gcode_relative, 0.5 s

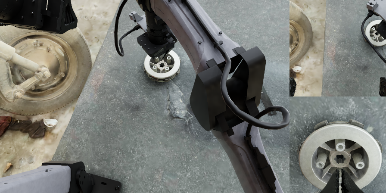R 395 96 63, 2 2 -100, 74 -67 0, 6. L 273 263 311, 46 0 -89, 1 -100 0, 94. Camera 53 0 568, 37 20 -91, 24 -96 -11

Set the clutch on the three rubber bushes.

T1 G91 G1 X-0.3 Y-0.1 Z-1.1 A0.0 B0.0 C0.0 S5.4
